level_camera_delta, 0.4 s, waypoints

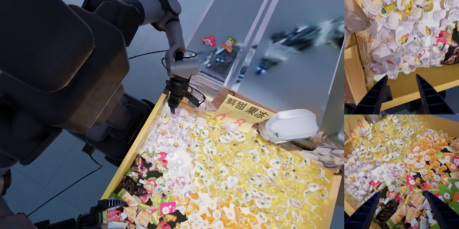R -177 716 -180, 75 65 11, 14 1 -99, 86. L 15 892 296, -8 94 -32, -41 -33 -85, 55. Camera 1081, 0 96 28, 100 0 0

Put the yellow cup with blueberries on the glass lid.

R500500500500500500501 L449564489515488511501
